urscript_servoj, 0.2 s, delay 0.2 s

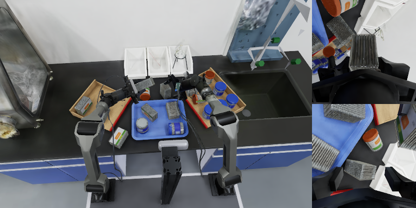R joints 13 124 -105 37 50 40, 507 -76 149, 37 56 -74, 56 50 66, 83. L joints -5 117 -78 77 -47 -17, 510 95 193, 59 -77 -25, 70 34 62, 45. Camera -174 33 1032, 55 -2 -83, -5 -100 -1
servoj([0.2235, 2.1663, -1.8326, 0.6531, 0.8673, 0.6984]) # right
rq_move(4) # right
servoj([-0.0900, 2.0481, -1.3629, 1.3464, -0.8198, -0.3016]) # left
rq_move(118) # left

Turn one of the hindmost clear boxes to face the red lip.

servoj([0.1965, 2.1608, -1.7866, 0.5085, 0.7723, 0.5432]) # right
rq_move(0) # right
servoj([-0.0647, 2.0406, -1.4209, 1.1777, -0.6468, -0.1747]) # left
rq_move(170) # left
